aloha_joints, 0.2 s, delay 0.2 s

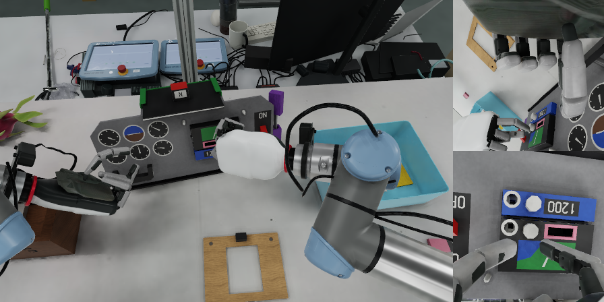R joints 42 -58 99 -193 -105 165, 650 -82 151, 77 19 -61, -27 96 -4, 27, tips -7 84 235, -4 133 226, -24 81 150, -42 83 144, -64 89 139. L joints -49 -121 -105 37 135 266, 587 162 178, 75 -65 -14, -39 -26 -88, 31, tips 5 87 231, 2 141 223, 19 91 151, 38 92 152, 53 88 141. Camera 216 -44 794, 53 -4 -85, -6 -100 1
[-0.849, -2.112, -1.836, 0.649, 2.360, 4.638, 0.33, 0.005, 0.087, 0.231, 0.002, 0.141, 0.223, 0.019, 0.091, 0.151, 0.038, 0.092, 0.152, 0.053, 0.088, 0.141, 0.728, -1.009, 1.725, -3.373, -1.828, 2.878, 0.26, -0.007, 0.084, 0.235, -0.004, 0.133, 0.226, -0.024, 0.081, 0.150, -0.042, 0.083, 0.144, -0.064, 0.089, 0.139]

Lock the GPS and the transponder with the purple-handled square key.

[-0.849, -2.112, -1.836, 0.649, 2.360, 4.638, 0.42, 0.005, 0.088, 0.231, 0.002, 0.141, 0.223, 0.018, 0.091, 0.151, 0.038, 0.092, 0.152, 0.053, 0.088, 0.140, 0.863, -0.927, 1.818, -3.682, -2.131, 3.103, 0.36, -0.007, 0.085, 0.235, -0.004, 0.133, 0.226, -0.024, 0.081, 0.150, -0.042, 0.083, 0.144, -0.064, 0.089, 0.139]
